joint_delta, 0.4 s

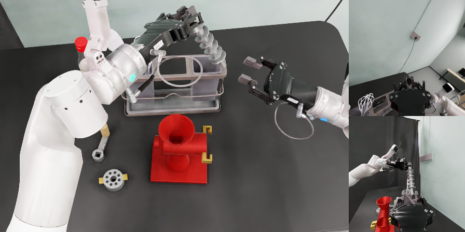R joints 27 42 -36 -69 62 -24 59, 510 -155 248, 41 87 26, 90 -44 3, 34. L joints -31 10 22 -99 -58 42 6, 571 -37 353, 70 -71 -8, -58 -63 52, 13. Camera 100 42 841, 49 -6 -87, -13 -99 0

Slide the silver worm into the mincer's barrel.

R506496497500499503499499 L516495466499457505479487
